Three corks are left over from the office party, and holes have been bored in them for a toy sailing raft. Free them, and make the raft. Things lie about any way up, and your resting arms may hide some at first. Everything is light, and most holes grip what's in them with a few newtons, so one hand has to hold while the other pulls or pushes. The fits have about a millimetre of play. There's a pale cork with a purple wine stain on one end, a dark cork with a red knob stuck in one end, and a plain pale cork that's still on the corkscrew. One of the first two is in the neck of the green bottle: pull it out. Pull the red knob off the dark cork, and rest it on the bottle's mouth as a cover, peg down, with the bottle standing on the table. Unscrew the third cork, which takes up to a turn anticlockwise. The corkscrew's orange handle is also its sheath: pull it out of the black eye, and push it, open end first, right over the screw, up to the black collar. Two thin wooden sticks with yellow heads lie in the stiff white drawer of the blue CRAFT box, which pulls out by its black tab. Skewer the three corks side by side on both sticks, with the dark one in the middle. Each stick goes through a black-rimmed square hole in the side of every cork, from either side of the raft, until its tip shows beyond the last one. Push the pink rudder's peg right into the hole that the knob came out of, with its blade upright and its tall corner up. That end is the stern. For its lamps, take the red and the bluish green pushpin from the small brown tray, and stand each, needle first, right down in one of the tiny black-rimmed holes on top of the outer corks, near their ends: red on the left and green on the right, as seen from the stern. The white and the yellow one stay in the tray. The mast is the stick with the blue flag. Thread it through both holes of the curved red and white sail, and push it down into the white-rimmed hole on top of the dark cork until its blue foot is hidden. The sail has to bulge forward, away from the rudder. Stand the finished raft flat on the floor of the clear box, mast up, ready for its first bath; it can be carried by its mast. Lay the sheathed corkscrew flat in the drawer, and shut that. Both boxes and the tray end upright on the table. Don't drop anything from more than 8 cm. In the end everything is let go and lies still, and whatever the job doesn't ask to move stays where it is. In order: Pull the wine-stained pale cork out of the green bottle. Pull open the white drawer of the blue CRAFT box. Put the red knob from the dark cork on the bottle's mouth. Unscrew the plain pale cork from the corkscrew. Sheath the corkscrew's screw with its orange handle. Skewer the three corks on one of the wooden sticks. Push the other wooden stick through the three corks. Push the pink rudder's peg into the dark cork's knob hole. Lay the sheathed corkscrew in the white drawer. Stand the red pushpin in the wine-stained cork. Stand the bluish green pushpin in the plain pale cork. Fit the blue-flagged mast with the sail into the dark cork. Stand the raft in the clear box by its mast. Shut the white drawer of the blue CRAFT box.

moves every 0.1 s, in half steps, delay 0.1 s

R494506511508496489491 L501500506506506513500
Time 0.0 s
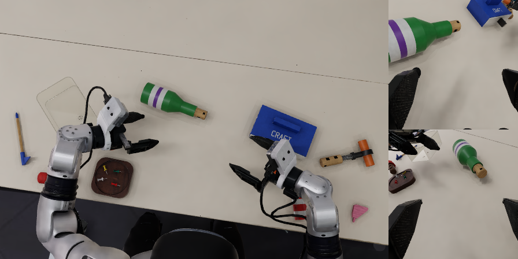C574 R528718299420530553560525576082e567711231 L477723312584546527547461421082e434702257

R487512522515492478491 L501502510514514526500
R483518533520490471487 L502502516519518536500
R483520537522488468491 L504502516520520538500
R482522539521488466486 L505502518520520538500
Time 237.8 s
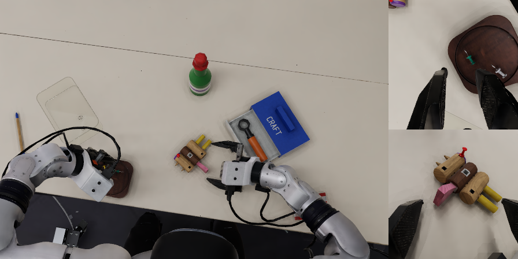C574 R511735295417548529513466593080e574695246 L454728290546589506440536428028e422665250

L467502507471466484500
L471502508471466484500
L473502508471466484500
L479502507471466484500
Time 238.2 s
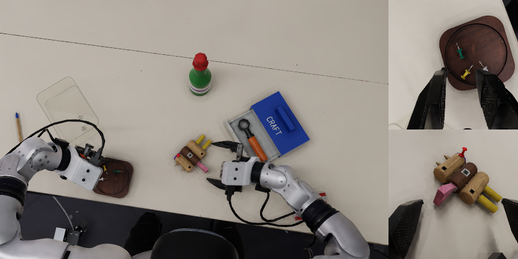C574 R511735295417548529513466593080e574695246 L450729290554584498457525413028e422669252

L481502507472466486500
L485502506472466486500
L489504506470466486500
L495506507476472489500
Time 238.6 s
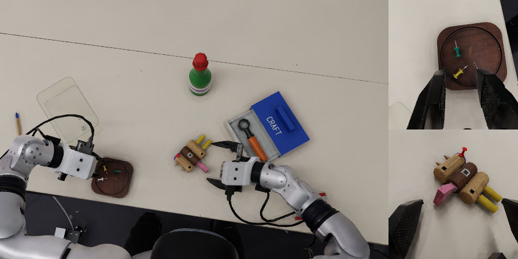C574 R511735295417548529513466593080e574695246 L448730290562578493475511404028e423673254

L499508506483478492500
L501510506489482494500
L501508506491484495500
L497504507496488499500
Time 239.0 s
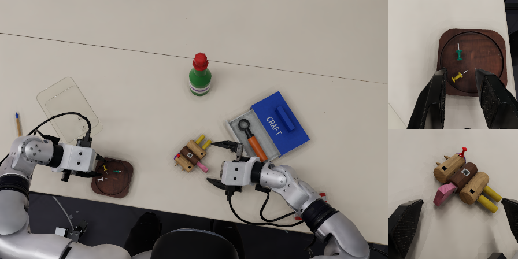C574 R511735295417548529513466593080e574695246 L449732291567574492486502401028e423676255

L495500505498492500500
L495498505
L495496505
L495496505
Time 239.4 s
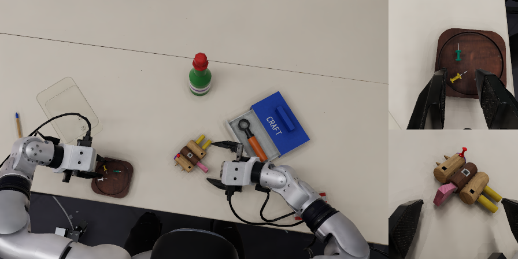C574 R511735295417548529513466593080e574695246 L449733290567574492488500401028e423676255

L495496505
L495498505
L496498503
L496498503
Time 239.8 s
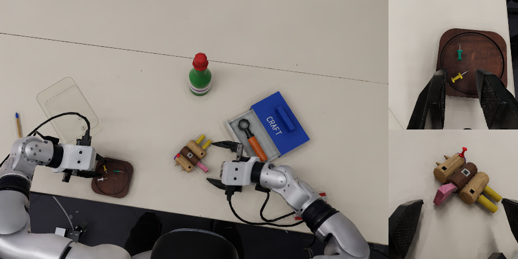C574 R511735295417548529513466593080e574695246 L449733291567574493489500401028e423676255

hold
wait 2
L510512499
L518522497
L521526493
